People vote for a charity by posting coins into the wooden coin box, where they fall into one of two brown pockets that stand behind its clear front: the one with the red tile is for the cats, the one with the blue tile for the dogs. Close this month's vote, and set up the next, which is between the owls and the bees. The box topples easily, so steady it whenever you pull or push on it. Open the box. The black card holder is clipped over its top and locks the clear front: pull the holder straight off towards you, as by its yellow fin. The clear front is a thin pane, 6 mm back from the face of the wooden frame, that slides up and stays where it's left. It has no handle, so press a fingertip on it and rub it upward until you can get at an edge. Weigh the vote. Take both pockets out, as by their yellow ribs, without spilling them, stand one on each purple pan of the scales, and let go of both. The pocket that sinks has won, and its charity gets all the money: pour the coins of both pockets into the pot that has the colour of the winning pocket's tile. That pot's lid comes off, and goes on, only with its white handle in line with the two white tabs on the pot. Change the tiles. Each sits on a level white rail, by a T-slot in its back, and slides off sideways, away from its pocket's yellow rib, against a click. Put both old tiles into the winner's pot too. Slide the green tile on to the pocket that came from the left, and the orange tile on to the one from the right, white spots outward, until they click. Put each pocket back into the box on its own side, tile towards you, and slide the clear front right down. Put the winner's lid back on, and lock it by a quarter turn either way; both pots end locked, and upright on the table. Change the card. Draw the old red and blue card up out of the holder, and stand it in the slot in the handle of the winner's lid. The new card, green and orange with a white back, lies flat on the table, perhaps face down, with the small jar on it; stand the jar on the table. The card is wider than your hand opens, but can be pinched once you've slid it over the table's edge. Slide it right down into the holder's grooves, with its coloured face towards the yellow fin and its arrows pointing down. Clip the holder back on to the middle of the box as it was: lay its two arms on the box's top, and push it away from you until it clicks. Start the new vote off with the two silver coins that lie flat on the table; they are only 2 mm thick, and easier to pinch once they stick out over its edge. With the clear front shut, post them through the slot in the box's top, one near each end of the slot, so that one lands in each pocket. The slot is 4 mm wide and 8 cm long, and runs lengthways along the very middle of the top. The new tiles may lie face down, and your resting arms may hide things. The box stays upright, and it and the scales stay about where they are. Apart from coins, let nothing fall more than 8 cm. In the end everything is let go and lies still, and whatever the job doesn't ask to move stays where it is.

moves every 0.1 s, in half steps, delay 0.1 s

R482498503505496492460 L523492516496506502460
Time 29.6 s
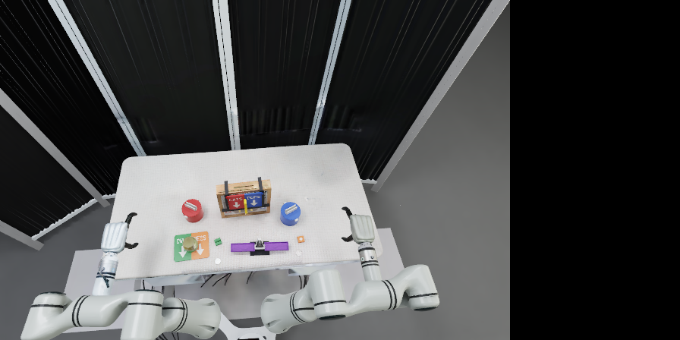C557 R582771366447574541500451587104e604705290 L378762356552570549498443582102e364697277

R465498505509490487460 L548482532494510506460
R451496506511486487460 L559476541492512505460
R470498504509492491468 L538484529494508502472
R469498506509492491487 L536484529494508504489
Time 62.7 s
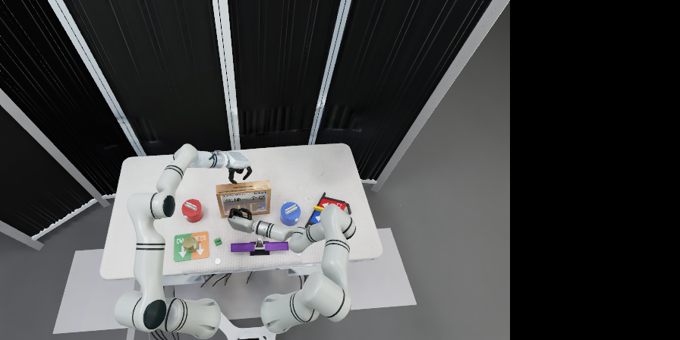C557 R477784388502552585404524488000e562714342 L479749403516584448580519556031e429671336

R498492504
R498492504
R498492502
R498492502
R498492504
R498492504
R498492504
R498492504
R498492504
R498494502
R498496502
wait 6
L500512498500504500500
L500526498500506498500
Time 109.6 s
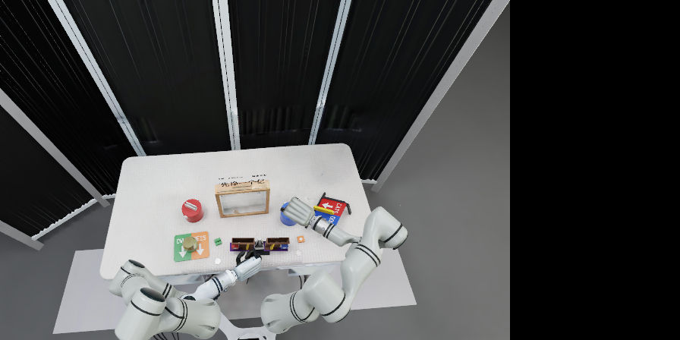C557 R530772379480595523414472542028e588692327 L486789343487569571599511506020e394737308

R501510510481530515500
R501510512479530514500
R501508512479528514500
R501508512479528514500
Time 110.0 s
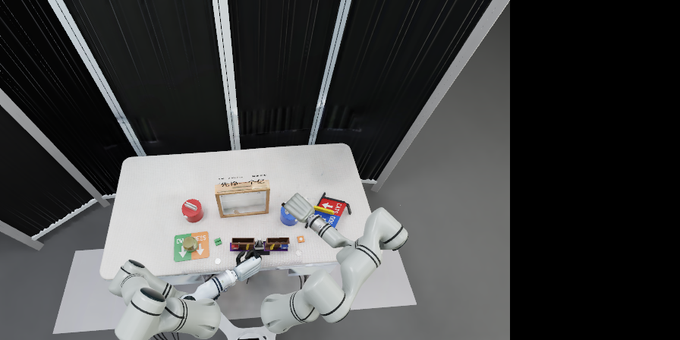C557 R531774381474596514428472563028e588692327 L486789343487569571599511506020e394737308

R499508512481528515500
R501508512481528513500
R499508510479528514500
R499508512481528515500
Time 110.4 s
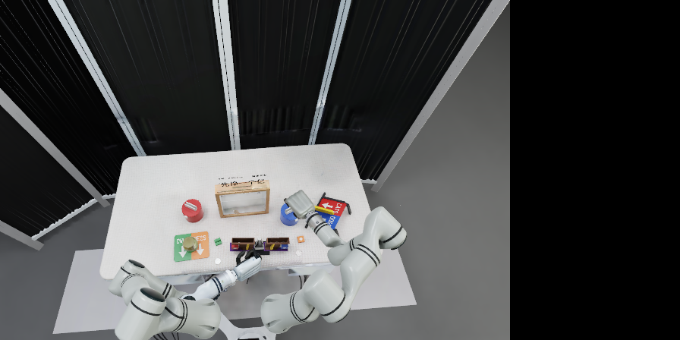C557 R532776384467594506446476580028e587692328 L486789343487569571599511506020e394737308

R499508512481528515500
R499508510479528514500
R499508510479528514500
R499508512481528515500
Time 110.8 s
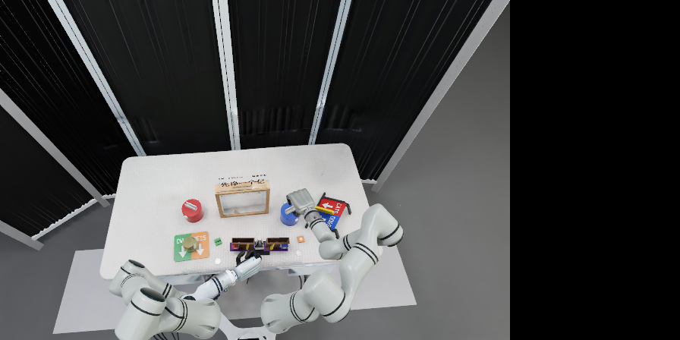C557 R532777386458591500466484593028e585691330 L486789343487569571599511506020e394737308

R497504508489516509500
R496504506487516509500
R497508508483524513500
R498502506489516509500
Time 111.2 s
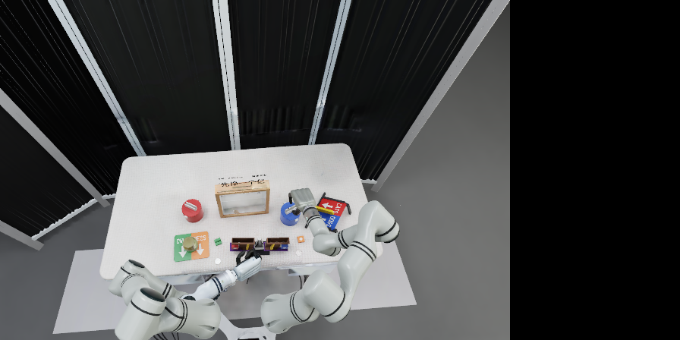C557 R533779389451587498482492598028e583690332 L486789343487569571599511506020e394737308

R498504506487516509500
R497508508483522511500
R497502508489516507500
R498500502496506504500
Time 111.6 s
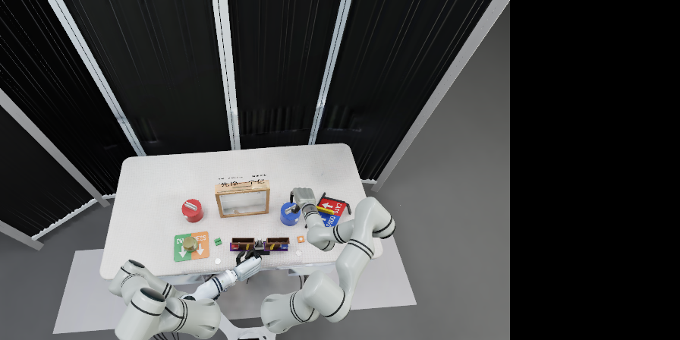C557 R533780390446584497494500600028e580689333 L486789343487569571599511506020e394737308

hold
hold
hold
R498512502
R498524502
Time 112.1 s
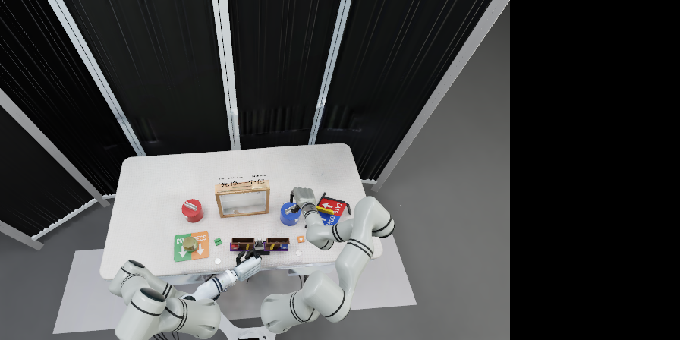C557 R532780390446584497495500600028e580689334 L486789343487569571599511506020e394737308

R500528498
R502522498
R502512498
R500512498
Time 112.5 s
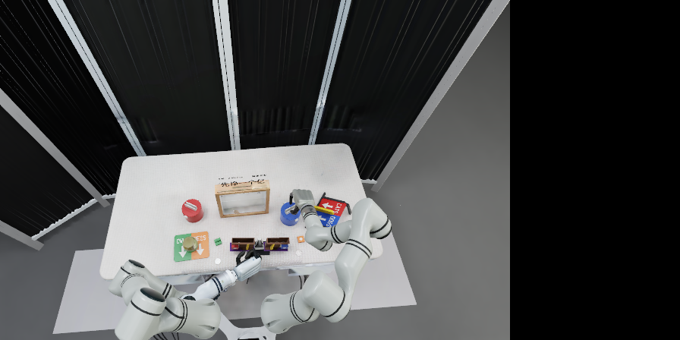C557 R532784390445584497494500600028e580693334 L486789343487569571599511506020e394737308

R502514500
R502518498
R502512498
R500506498500500500489
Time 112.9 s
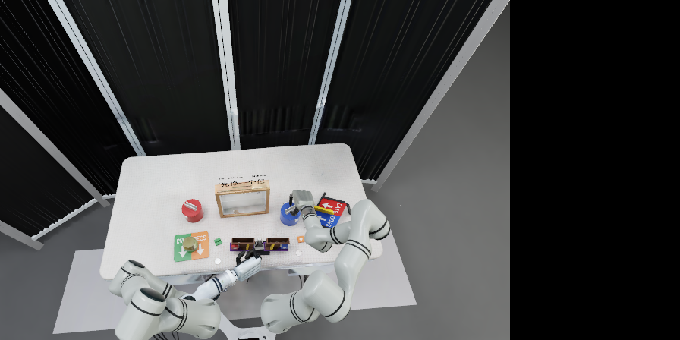C557 R532787390445584497495500600028e580695335 L486789343487569571599511506020e394737308

R500502500502500500489
hold
hold
hold
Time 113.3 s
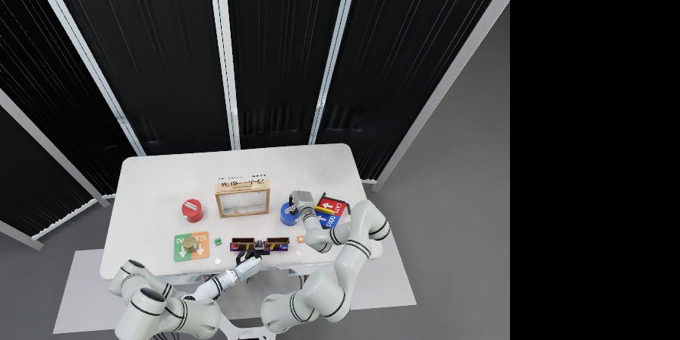C557 R532787390445584497494500600022e579696335 L486789343487569571599511506020e394737308

hold
R502502500500516500500
R502500500500530500500
R494500498498536500500
R494500498500536500500
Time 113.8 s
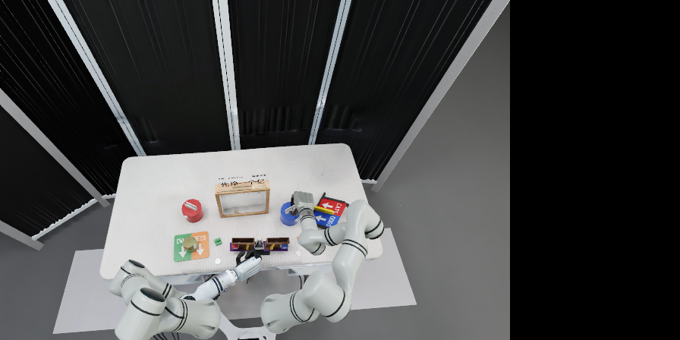C557 R533787390446584507513500599022e575700338 L486789343487569571599511506020e394737308

R494500498500536500500
R496500498500536500500
R496500498500536500500
R496500498498536500500
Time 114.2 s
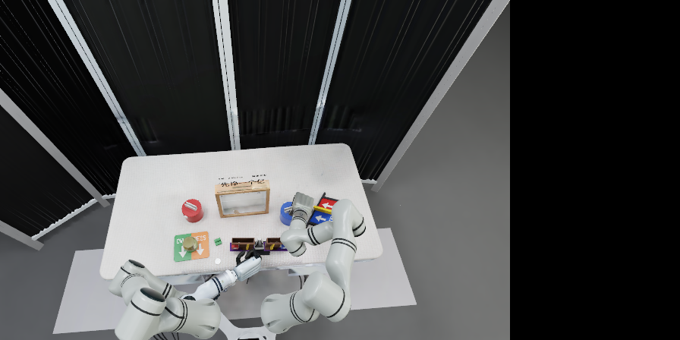C557 R533787390450584521538499592022e565708342 L486789343487569571599511506020e394737308

R496500498498536502500
R496500498500536502500
R496500498500536500500
R496500498498536500500
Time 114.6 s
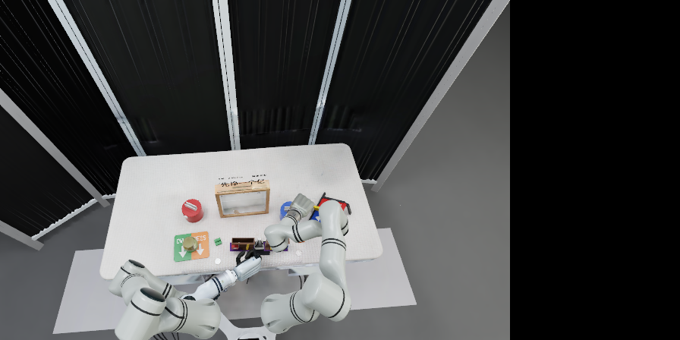C557 R533787390457584534562499579022e555714343 L486789343487569571599511506020e394737308

R494500498500536500500
R494500498500536500500
R494502496498536502500
R494502496498536502500e442496503
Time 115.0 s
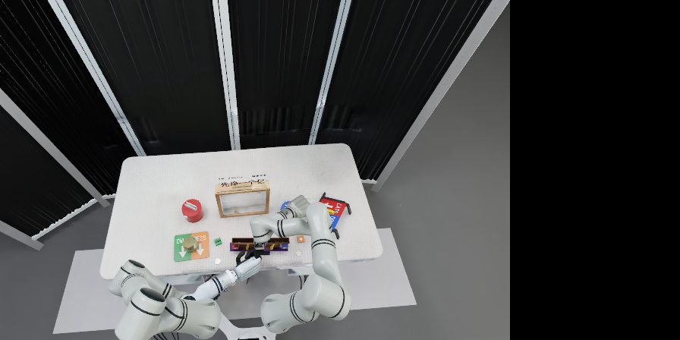C557 R533787390468584544581500559022e544717344 L486789343487569571599511506020e394737308

R494500498498534500500e438490503
R492500497498534500500
R492502497500534502500
R494502498500534502500
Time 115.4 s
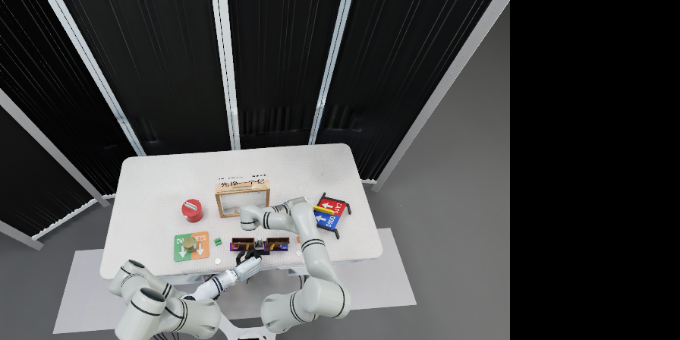C557 R534787390481584551593500536022e533717343 L486789343487569571599511506020e394737308

R494502498498520502481
R490504497498504502481
R494504500500500502489
R494504500500498502489e494486504
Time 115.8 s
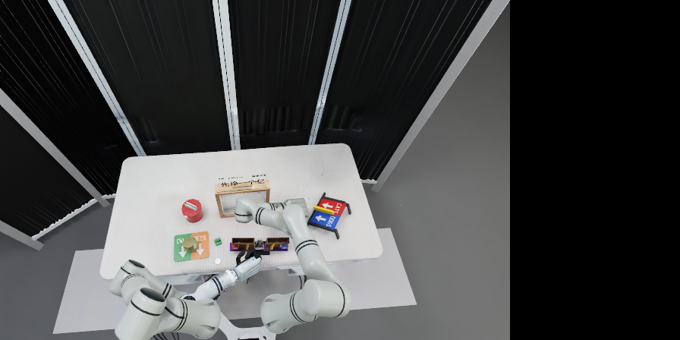C557 R533787390485584553596500527016e527717342 L486789343487569571599511506021e394737308

R494504500500498502489e494486504
R494504500
R494504500
R494504500
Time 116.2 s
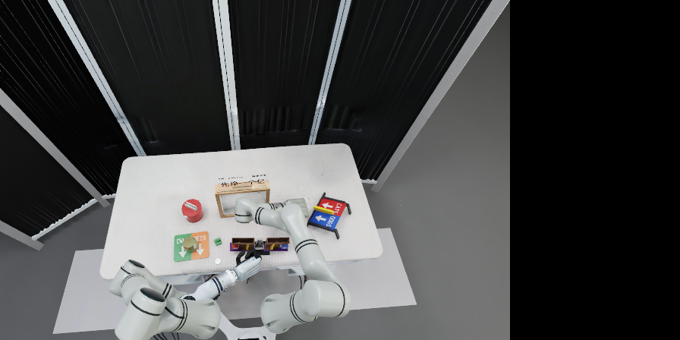C557 R533787390485583553596500527016e526716343 L486789343487569571599511506021e394737308

R494504500
R494504500
R494504500
R496504500
R496504500
R496504500
R498502504498500502514
R497500510498500502509
R499500512500500500505
R499498508500510506500
R500498502497522510500
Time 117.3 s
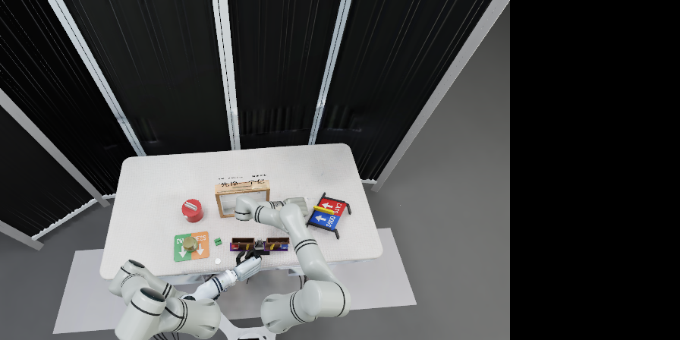C557 R533788391484584552597503525017e525715342 L486789343487569571599511506021e394737308

R500496502499516508482
R498500500500504502482
R500500500500500500489
R500502500500500500490
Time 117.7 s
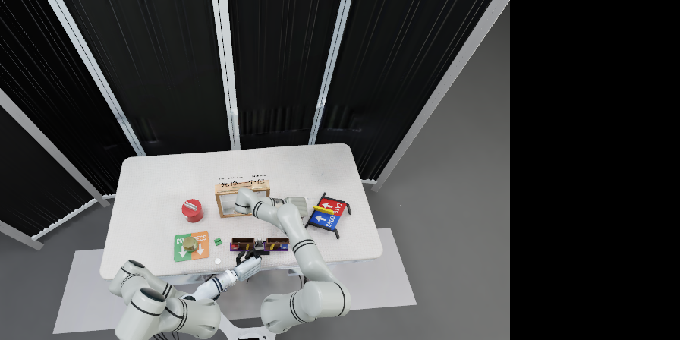C557 R533787392485584553598506518016e523715342 L486789343487569571599511506021e394737308

R500502500500500500490
Re496492502
Re496492502
hold
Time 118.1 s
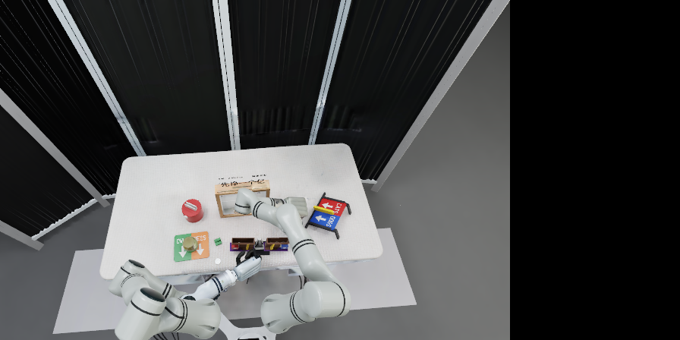C557 R533787392485584553598506518015e523714342 L486789343487569571599511506021e394737308

hold
hold
R502498504500500500514
R501496510500498500510
R501496508510504503505
